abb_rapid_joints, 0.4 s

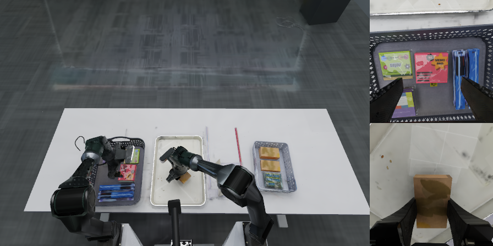R joints 53 116 -81 -4 58 7, 254 7 55, 4 0 -100, 70 -71 3, 46. L joints 5 91 -55 -14 61 102, 271 275 115, -1 -15 -99, -100 4 1, 89. Camera -84 -18 1031, 54 0 -84, -1 -100 -1
T_ROB_R: MoveAbsJ [52.8,115.8,-81.1,-3.6,57.6,7.2], vmax, fine, tool0;
T_ROB_R: g_MoveTo 45.8;
T_ROB_L: MoveAbsJ [5.1,90.8,-55.3,-13.9,60.7,102.2], vmax, fine, tool0;
T_ROB_L: g_MoveTo 89.4;

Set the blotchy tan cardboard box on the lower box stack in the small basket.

T_ROB_R: MoveAbsJ [52.7,114.4,-83.1,-3.2,60.9,6.5], vmax, fine, tool0;
T_ROB_R: g_MoveTo 39.4;
T_ROB_L: g_MoveTo 88.8;
